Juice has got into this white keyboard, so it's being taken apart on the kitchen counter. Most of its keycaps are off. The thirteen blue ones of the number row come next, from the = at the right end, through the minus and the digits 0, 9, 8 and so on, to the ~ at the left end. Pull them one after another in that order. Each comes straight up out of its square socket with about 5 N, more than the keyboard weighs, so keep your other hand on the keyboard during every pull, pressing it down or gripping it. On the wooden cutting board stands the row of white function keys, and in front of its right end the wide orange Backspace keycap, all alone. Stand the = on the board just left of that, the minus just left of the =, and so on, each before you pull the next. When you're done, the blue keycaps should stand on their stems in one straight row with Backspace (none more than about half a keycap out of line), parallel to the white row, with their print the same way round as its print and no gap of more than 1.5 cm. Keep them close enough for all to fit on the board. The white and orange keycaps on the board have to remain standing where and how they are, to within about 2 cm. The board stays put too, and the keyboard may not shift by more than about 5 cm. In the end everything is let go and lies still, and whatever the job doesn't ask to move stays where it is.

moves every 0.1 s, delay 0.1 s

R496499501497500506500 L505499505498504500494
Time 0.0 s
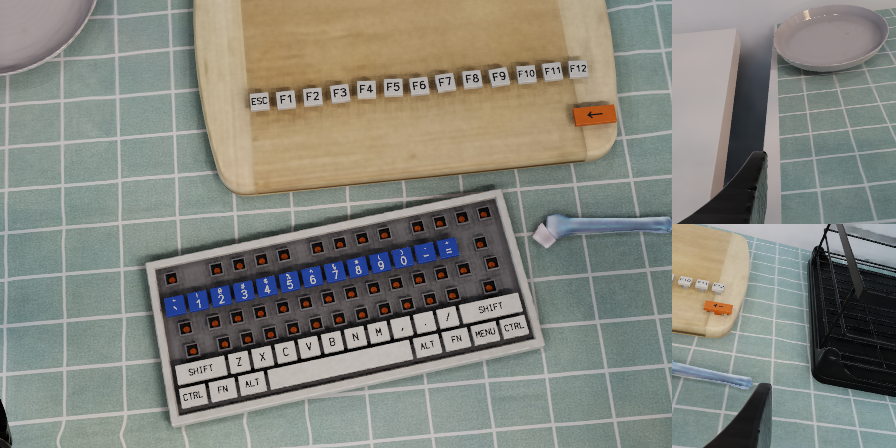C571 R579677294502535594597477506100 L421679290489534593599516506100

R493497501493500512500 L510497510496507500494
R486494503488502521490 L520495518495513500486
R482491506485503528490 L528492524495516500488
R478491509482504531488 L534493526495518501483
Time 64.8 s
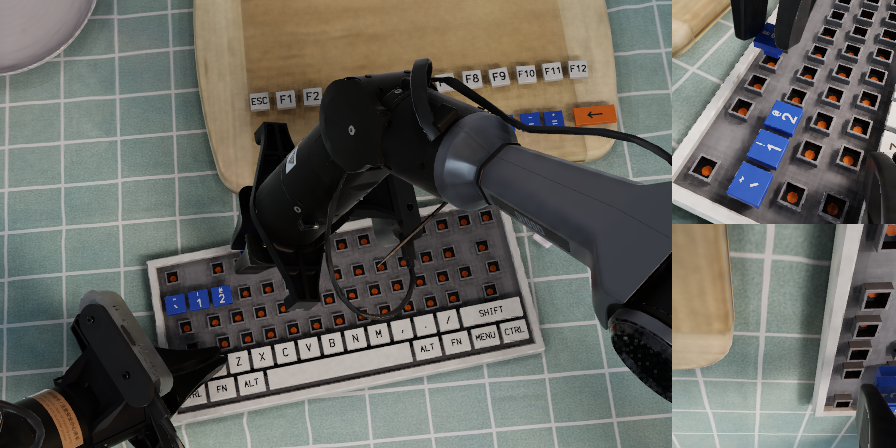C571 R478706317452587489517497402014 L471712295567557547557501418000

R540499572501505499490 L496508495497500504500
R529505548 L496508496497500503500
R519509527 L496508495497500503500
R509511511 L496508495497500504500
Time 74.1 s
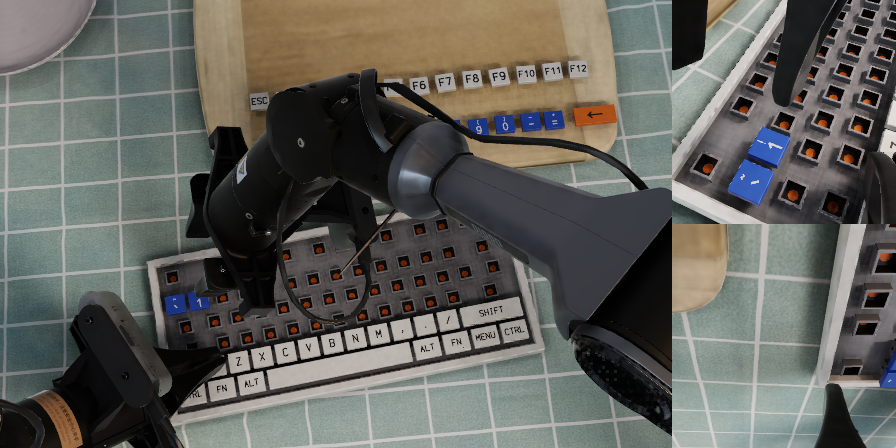C571 R467706310453587488520497402043 L471712295567557547557501418000

R496513492 L497508495497501504500
R499515496 L496508496497501504500
R499516496 L496508496497501504500
R500517495 L496508495497501504500
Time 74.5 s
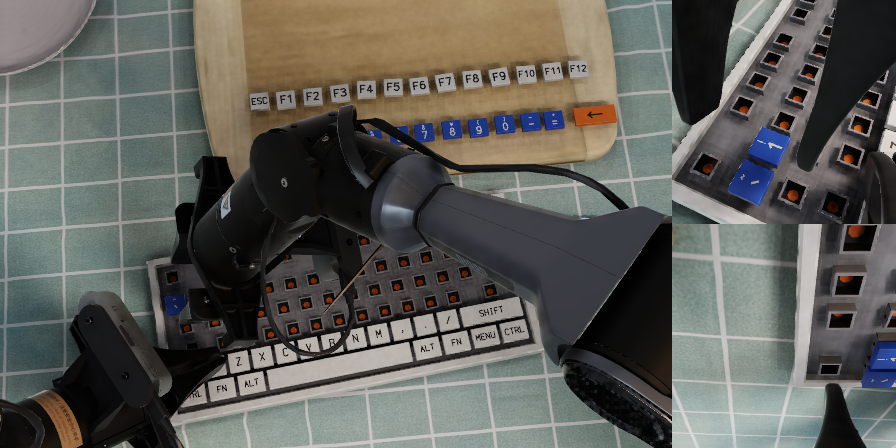C571 R465709307452587489519499402043 L471712295567557547557501418000

R500513495 L497508495497501504500
R500509495 L497508495497501504500
R500506496 L497508495497501504500
R500506496 L496508496497501504500
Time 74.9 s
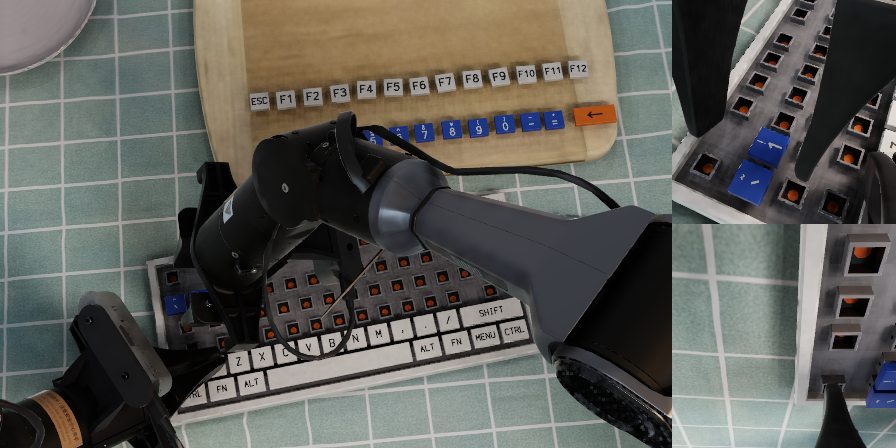C571 R465711307452587490519499402043 L471712295567557547557501418000

R500506495 L496508496497501504500
R500505496 L496508496497501504500
R500503497 L497508495497501504500
R500501498 L497508495497501504500
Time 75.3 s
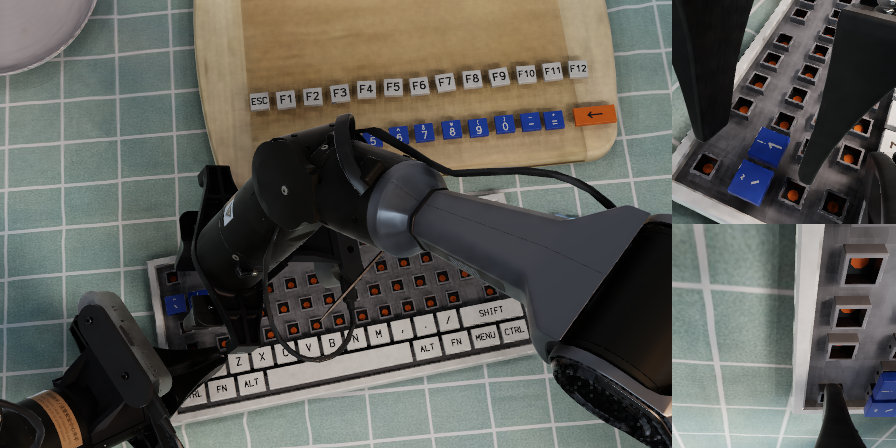C571 R465712307453587489519498402043 L471712295567557547557501418000

L497508495497501504500
L496508496497501504500
L496508496497501504500
L496508495497501504500
L497508495497501504500
R500500500500499500460 L497508495497501504500
R500500500500499500460 L497508495497501504500
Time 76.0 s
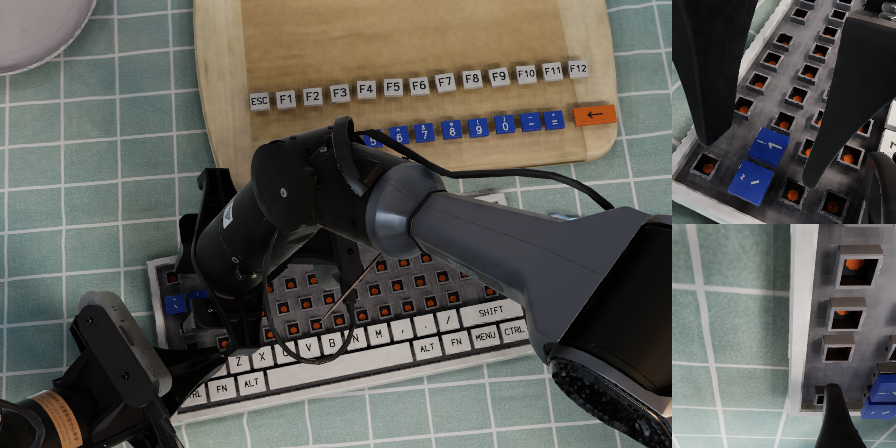C571 R465713307453587489520498402036 L471712295567557547557501418000

R500500500500500500472 L496508496497501504500
R500500500500500500487 L496508496497501504500
R500500500500500500487 L496508496497501504500
R500500500500500500487 L497508495497501504500
R498495501 L497508495497501504500
R496490502 L497508495497501504500
R496483502 L496508496497501504500
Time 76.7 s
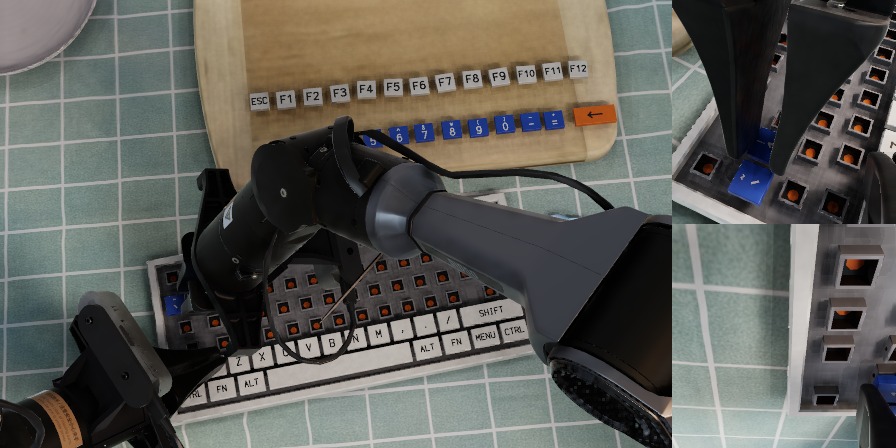C571 R465713306453587488520498402014 L471712295567557547557501418000

R496475503 L496508496497501504500
R503473513 L496508496497501504500
R511471524501501501490 L497508495497501504500
R522475549501504502490 L497508495497501504500
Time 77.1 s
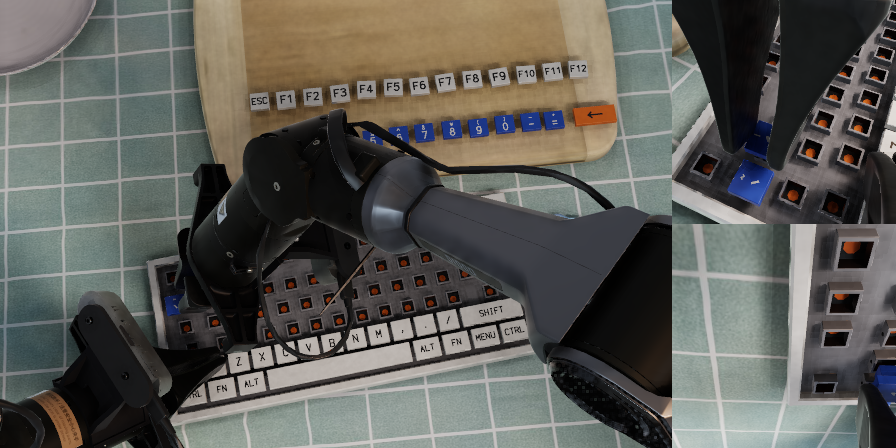C571 R465710307454588487520497402014 L471712295567557547557501418000

R532485571501506501490 L497508495497501504500
R536493579502506500490 L496508496497501504500
R536499574501505499490 L496508496497501504500
R526506549500503499490 L496508495497501504500
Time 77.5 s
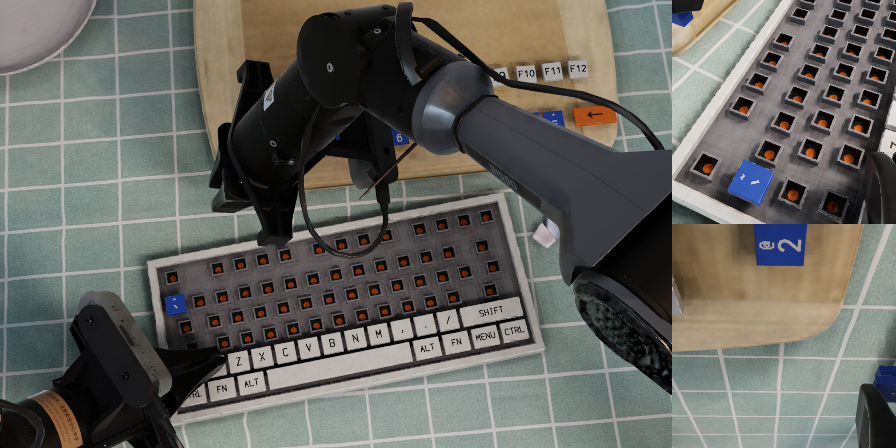C571 R473705329451587491513497401014 L471712295567557547557501418000

R516509529 L497508495497501504500
R508511513 L497508495497501504500
R502511504 L497508495497501504500
R500505502 L496508496497501504500
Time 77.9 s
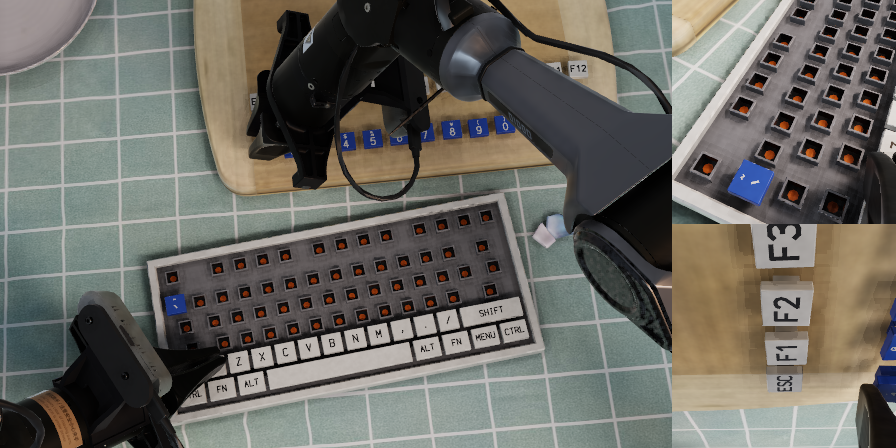C571 R479709339452587492511497401014 L471712295567557547557501418000

R500501503 L496508496497500504500
R500499502 L496508496497501504500
R500498502 L497508495497501504500
R500498502 L496508496497500504500
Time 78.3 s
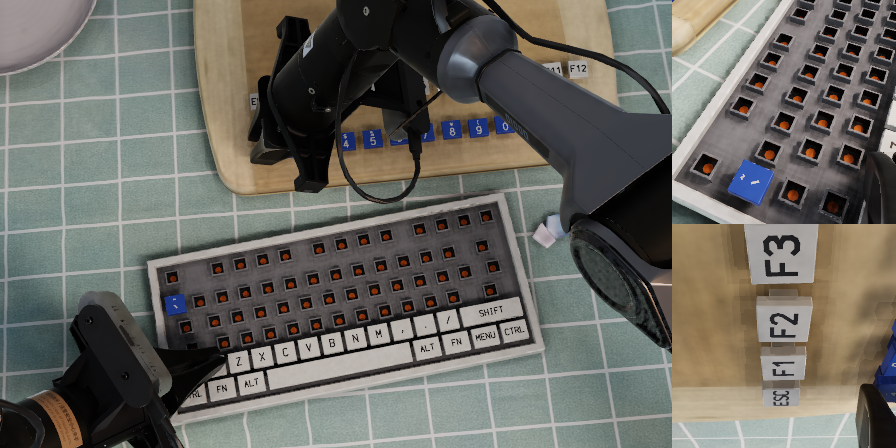C571 R479710338452587491512496401014 L471712295567557547557501418000

R500498502 L497508495497501504500
R500499502 L496508496497501504500
R500499502 L496508496497500504500
R500498502 L496508495497501504500
R500499502 L497508495497501504500
R500499502 L496508496497500504500
R500499502 L496508495497501504500
R500499502 L496508496497501504500
R500499502501501500517 L496508496497501504500
R500499501501501500517 L497508495497501504500
R500493500500500500512 L497508495497501504500
R501487499 L497508495497501504500
R492485484500499499515 L496508496497501504500
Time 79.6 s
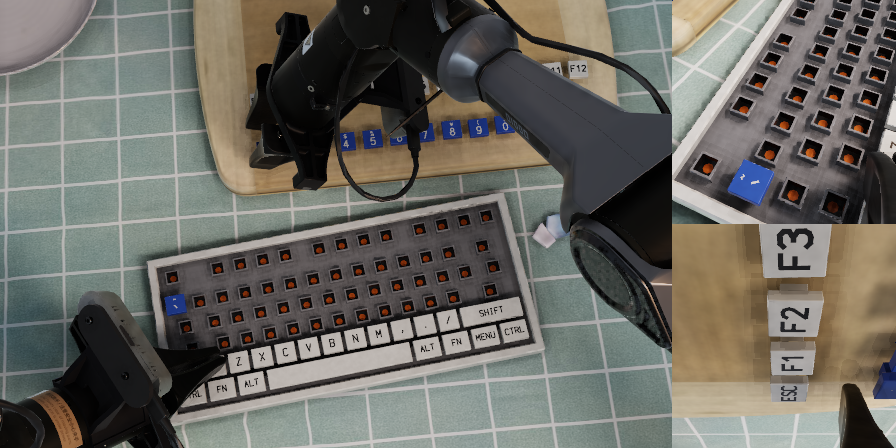C571 R478710339452587492511498401029 L471712295567557547557501418000

R484484469500498499515 L496508496497501504500
R470489442500495499507 L496508495497501504500
R457495421500493499500 L497508495497501504500
R456501419500493499500 L497508495497501504500
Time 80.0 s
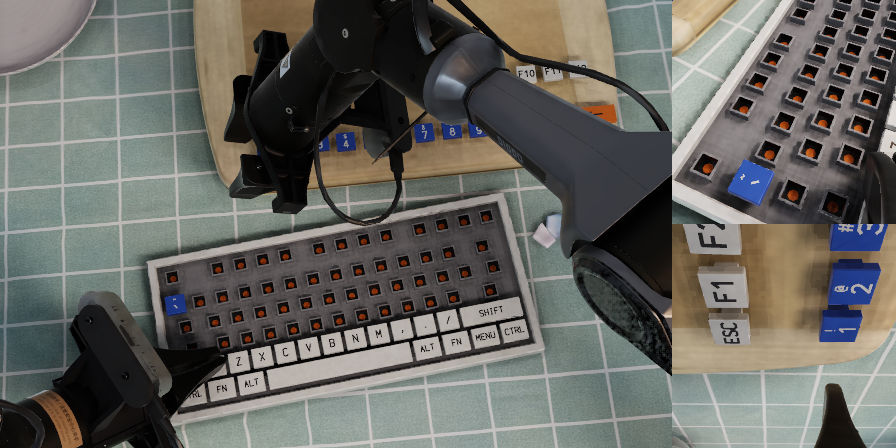C571 R473706329452587491514498401043 L471712295567557547557501418000

R460504427500494500500 L497508495497501504500
R475508452500497500500 L496508496497501504500
R488510475 L496508496497501504500
R497512490 L496508496497501504500
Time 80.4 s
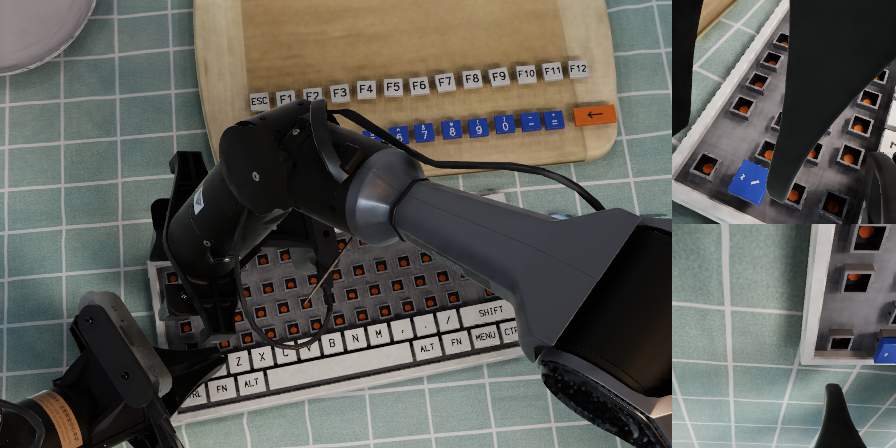C571 R461707307453587488521498402043 L471712295567557547557501418000

R500514495 L497508495497501504500
R500515495 L497508495497501504500
R501516495 L497508495497501504500
R502512494 L496508496497501504500
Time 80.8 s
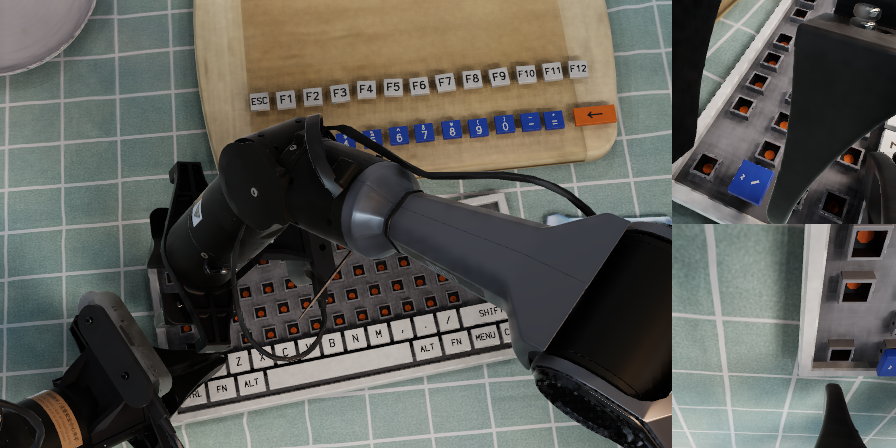C571 R460710307452587489519499402043 L471712295567557547557501418000

R502508494 L496508496497501504500
R501506494 L496508496497501504500
R501505494 L497508495497501504500
R502505494 L497508495497501504500
R502505495 L497508495497501504500
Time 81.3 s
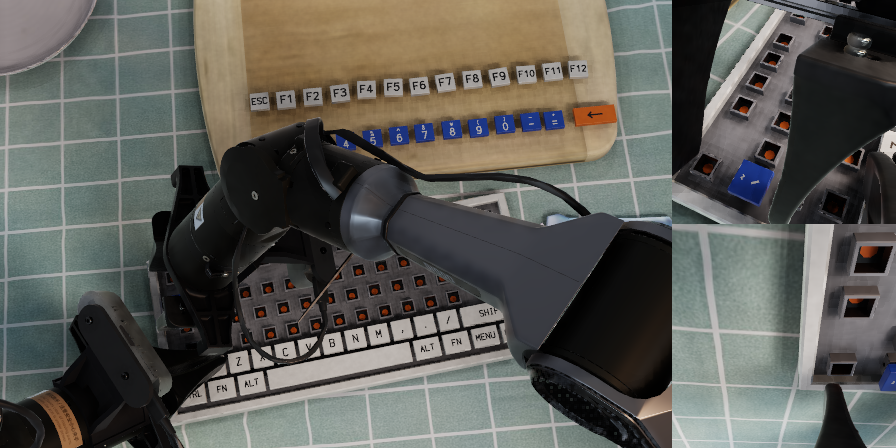C571 R460712307452587489519498402043 L471712295567557547557501418000

R501504496 L496508496497501504500
R500503497 L496508496497501504500
R500502497 L496508495497501504500
R500501498 L497508495497501504500
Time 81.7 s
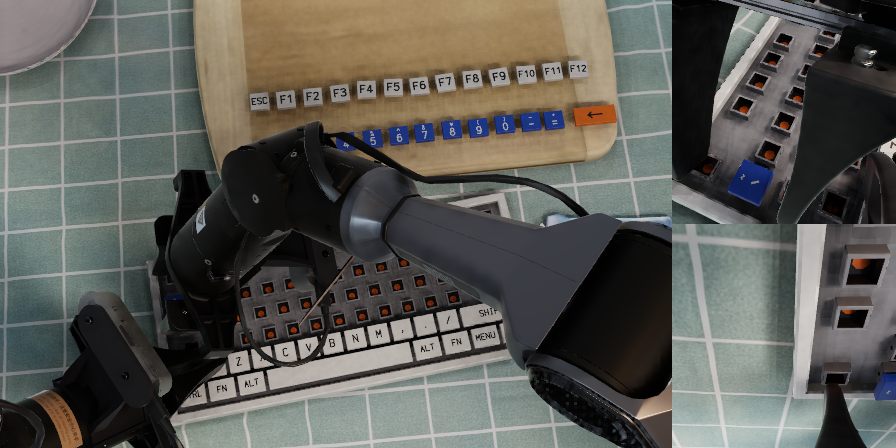C571 R461713306453587489519498402043 L471712295567557547557501418000

L497508495497501504500
L497508495497501504500
L496508496497501504500
R500500500500499500460 L496508496497501504500
R500500500500499500460 L496508496497501504500
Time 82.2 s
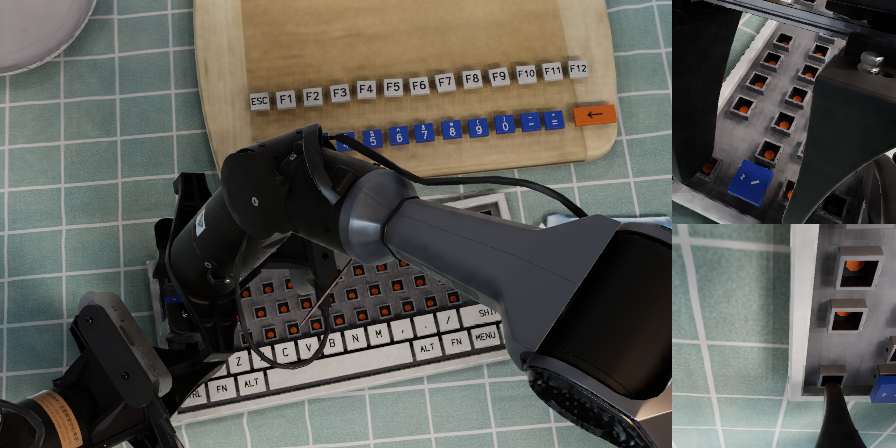C571 R461713306453587489520498402036 L471712295567557547557501418000

R500500500500499500472 L497508495497501504500
R500499500500500500487 L497508495497501504500
R500499500500500500487 L497508495497501504500
R500500500500500500487 L496508496497501504500
R498494501 L496508496497501504500
R496489502 L496508496497501504500
R496482503 L497508495497501504500
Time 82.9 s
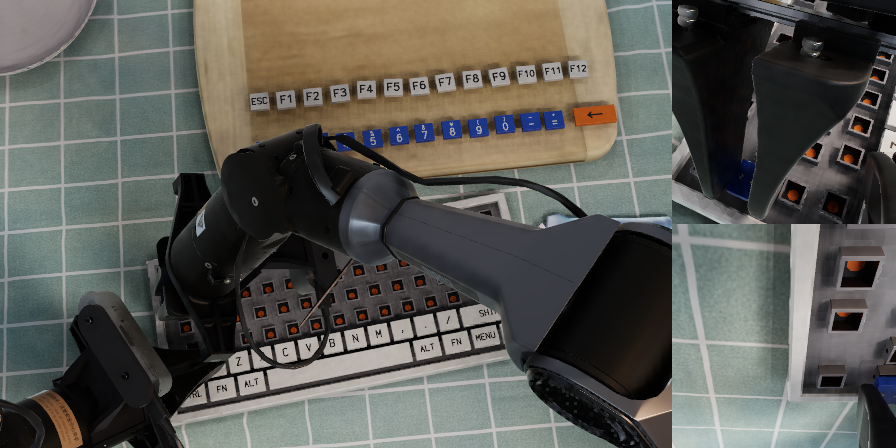C571 R461713306453588488520498402014 L471712295567557547557501418000

R496475502 L497508495497501504500
R503473514501501501490 L497508495497501504500
R510471525501502502490 L496508496497501504500
R520476550502504502490 L500498498497501504500
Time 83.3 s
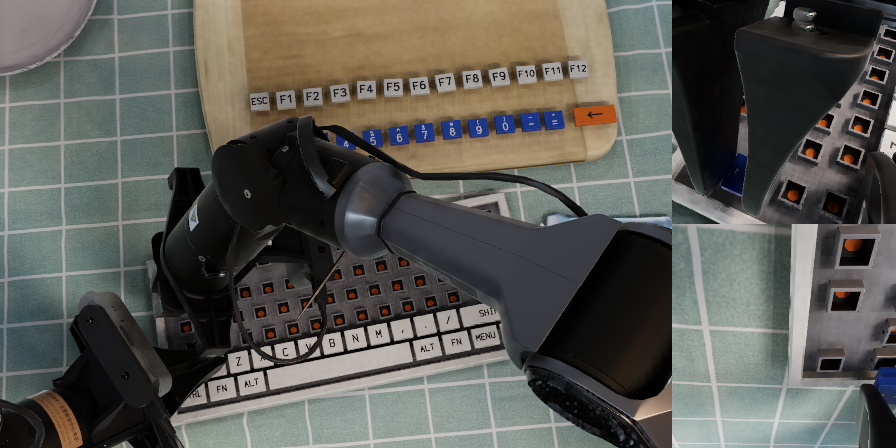C571 R460710306454588487520496402014 L471712295567557547557501418000

R530486572502506501490 L505487501497501504500
R534493579502506500490 L502482499497500503514
R534500575501506499490 L500476499499500500507
R525507550500503498490 L491469492502502497521
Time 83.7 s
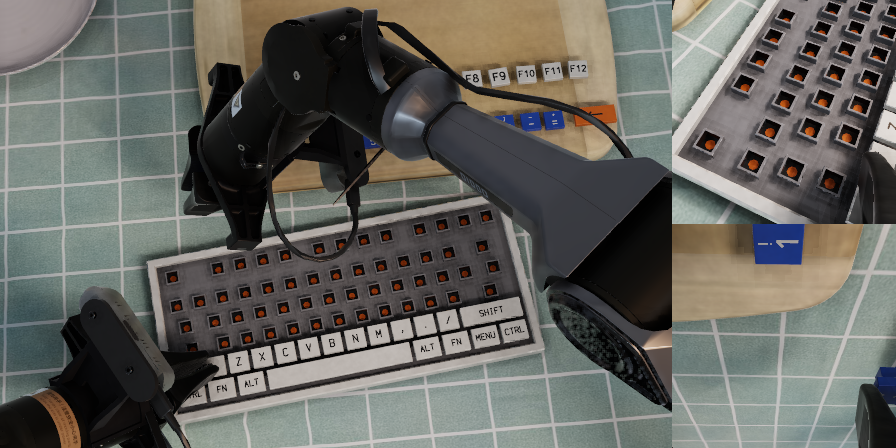C571 R467705328451587492513498401014 L469712293561566544558500419007

R516511529 L483463487504502495517
R508512512 L478459481504503495534
R503512504 L479458478503504496526
R502506502 L489470482502505497512
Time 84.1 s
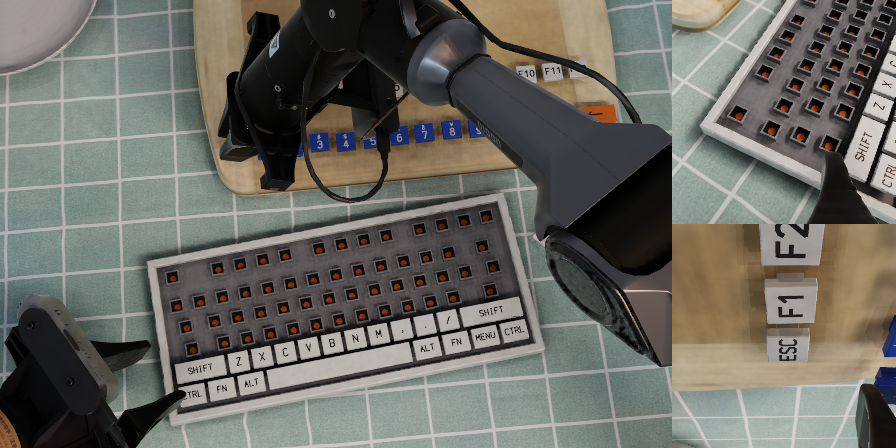C571 R473709338452587492511497401014 L460702289561564547561501420044

R500502502 L501481486500507497500
L507486494502507497500
L507486500503505497500
R500499501 L507486501503504496500
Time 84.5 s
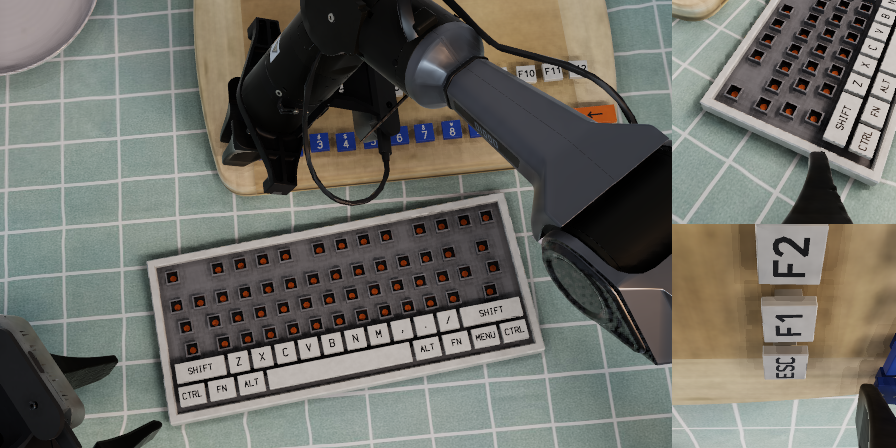C571 R473711338453588491512497401014 L457700285561566544559500419050

R500498501 L508486501503504496500
R500498501 L506489500503504497500
R500498501 L504493499502503499500
L502496499
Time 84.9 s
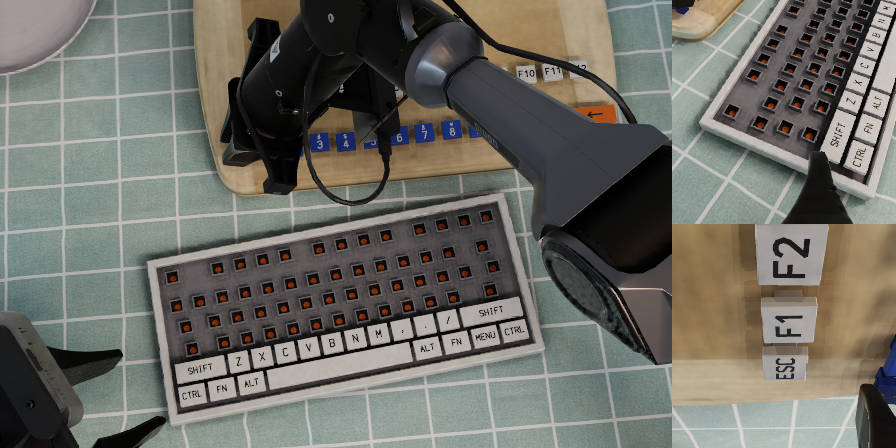C571 R473711338453588491512497401014 L459697285564563545557500418050

hold
hold
hold
R500499501500501501517 L500500500
R500499501500501500517
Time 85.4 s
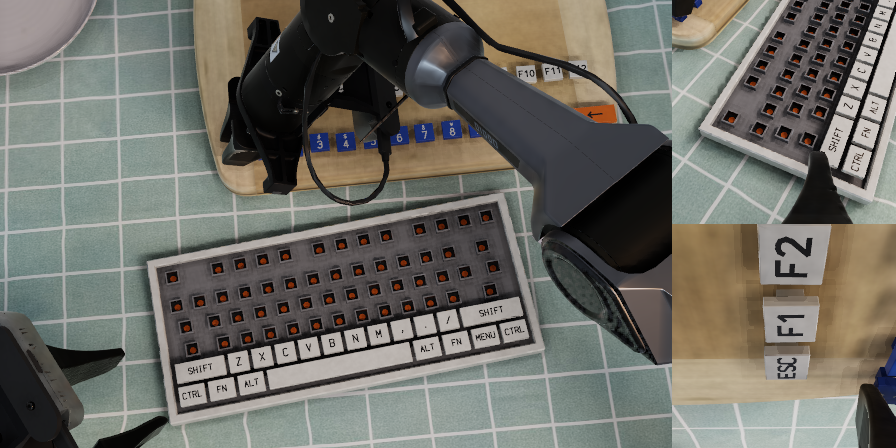C571 R473711338453588492512497401015 L459696285564562545557501418050

R501493500500500500512
R501486500
R505476496500500500511
R509468492500500500511
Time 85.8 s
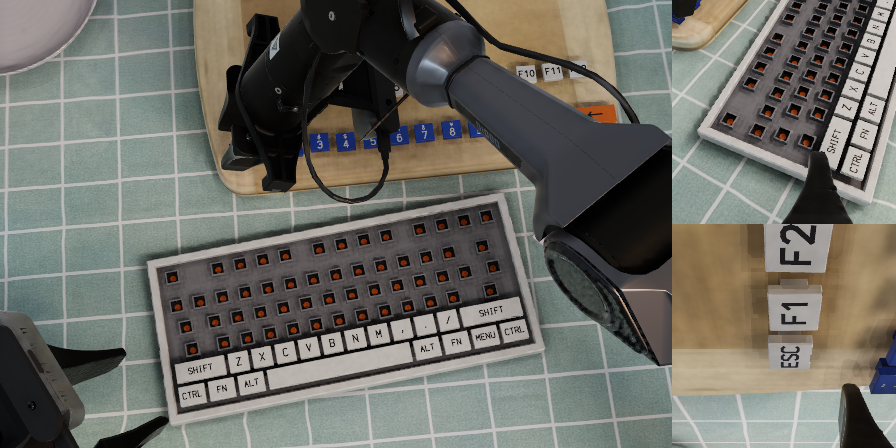C571 R473709339452587493512498401031 L460696285565562545556501417050

R518474485500500500508
R526485479
R537492471499501499505
R544492466
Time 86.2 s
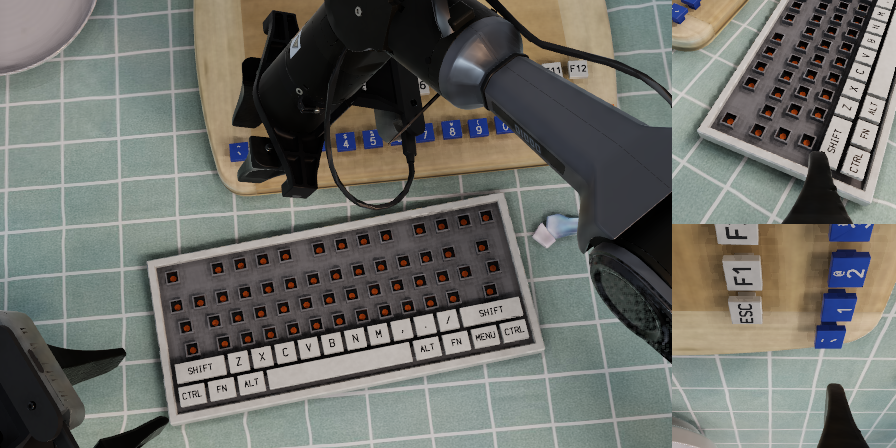C571 R478700332452588492512497401042 L460696285565562545556501417050

R547489462500501501506
R548488461500501501505
R548488460500501501507
R549489459500501501505
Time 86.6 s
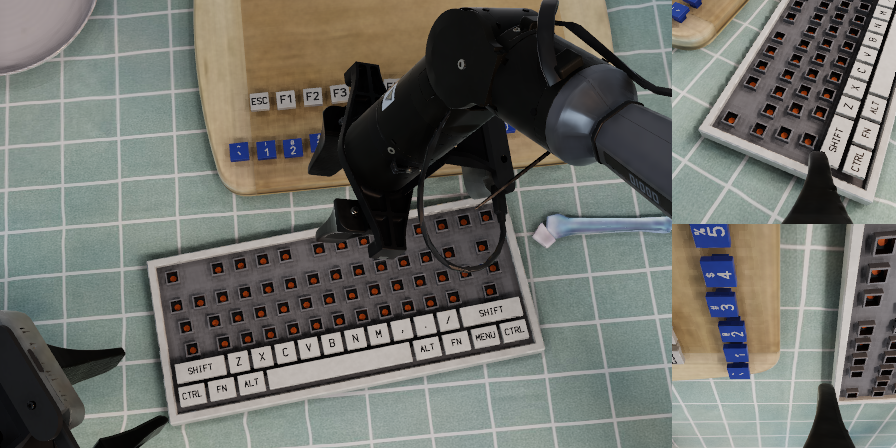C571 R495696319452588492512497401050 L459696286564562545556501417050

R549489459501500501507
R548490459501500500505
R539492467
R530494475
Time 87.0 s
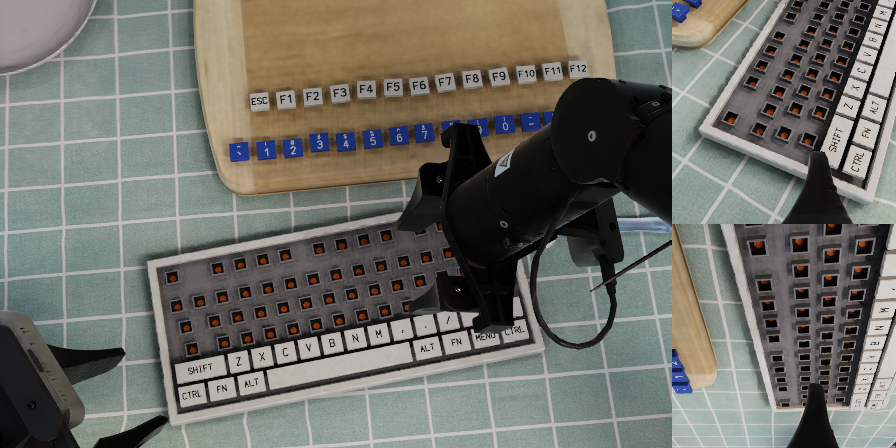C571 R511691305452587493512498401057 L459696286564562545556501417050

R517497486
R508500494
R503501497
R502501498
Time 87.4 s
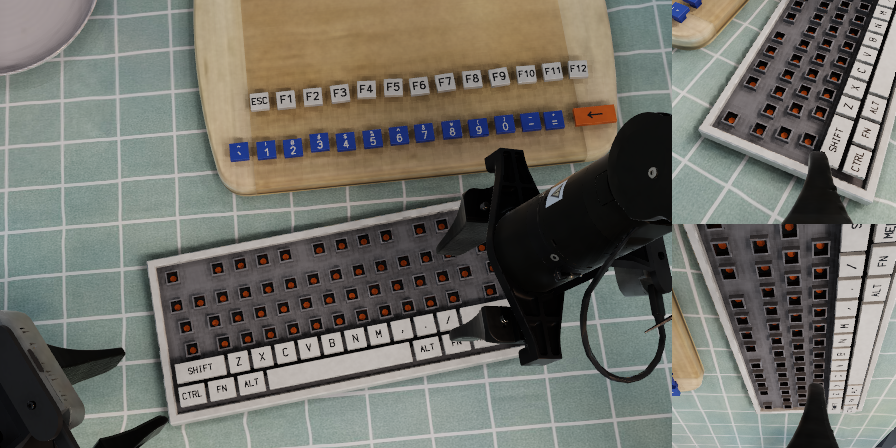C571 R516690301452587494512500401057 L459696286564562545556501417050

R502501498
R502501498
R501501499
hold
hold
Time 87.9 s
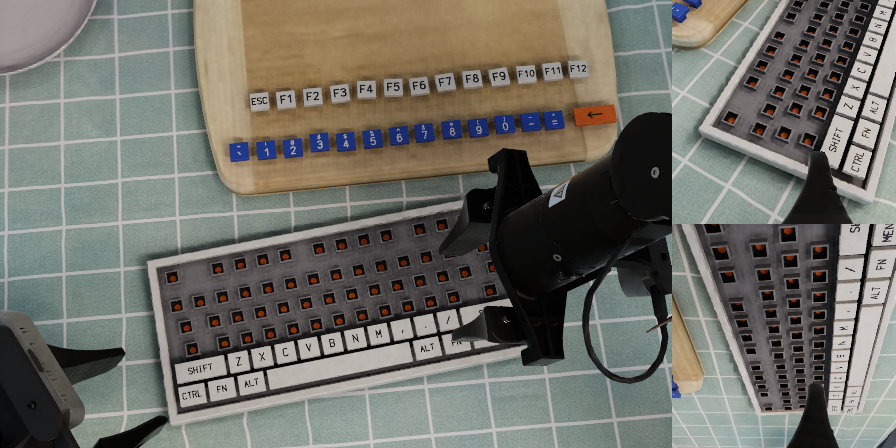C571 R517690301452587494511499401057 L459696286564562545556501417050

hold
hold
hold
hold
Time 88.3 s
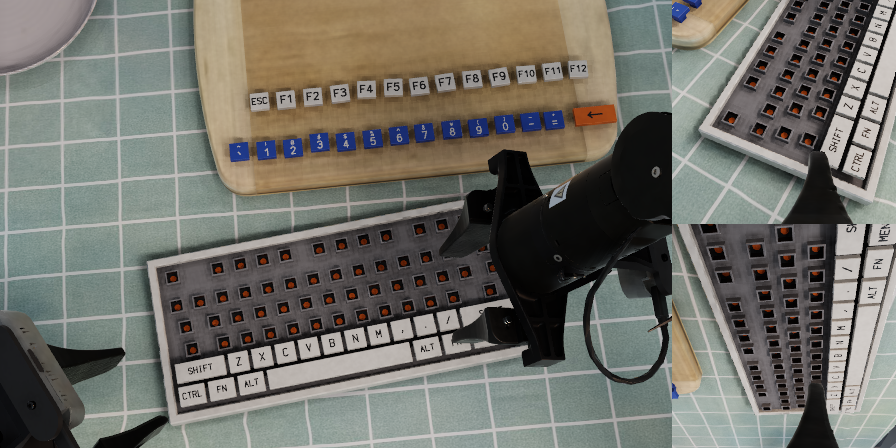C571 R517690301452587493511499401057 L459696286564562545556501417050

hold
hold
hold
hold
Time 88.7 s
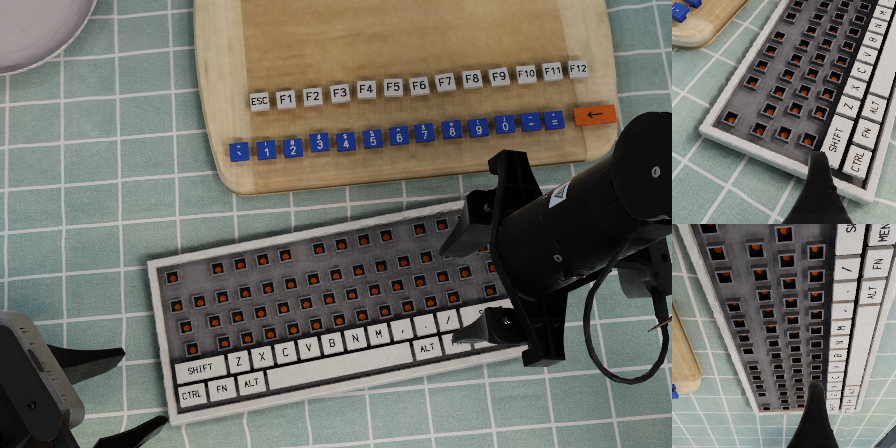C571 R517690301452587493511499401057 L459696286564562545556501417050

hold
hold
hold
hold
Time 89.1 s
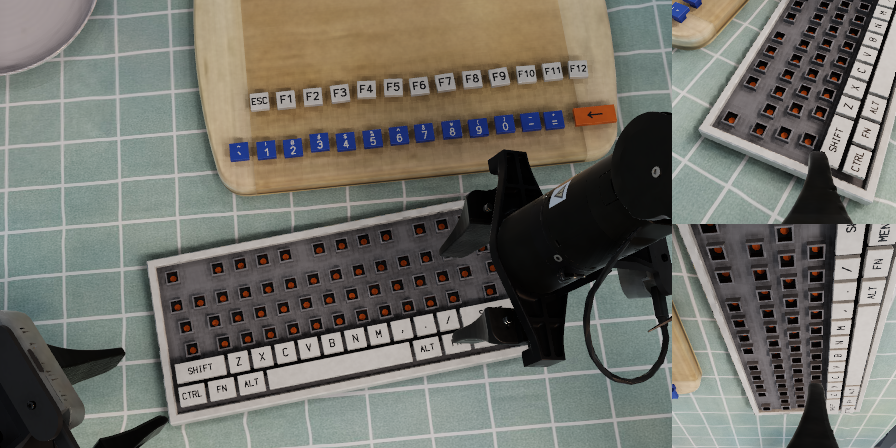C571 R517690301452587493511499401057 L459696286564562545556501417050

hold
hold
hold
hold
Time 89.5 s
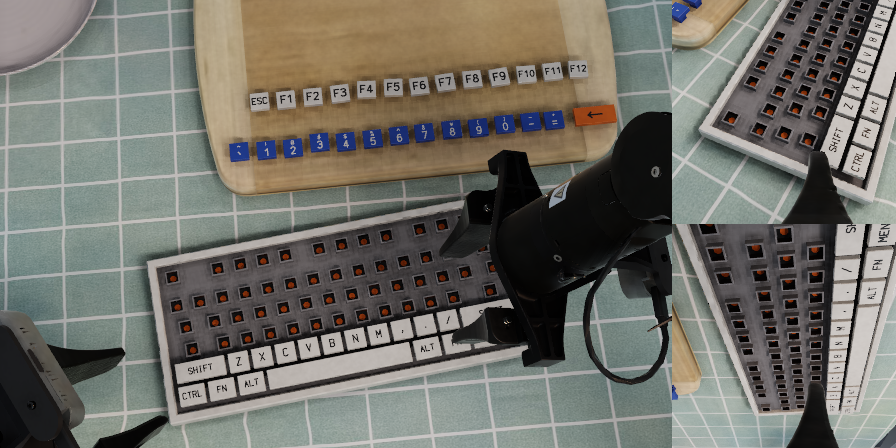C571 R517690301452587493511498401057 L459696286564562545556501417050

done
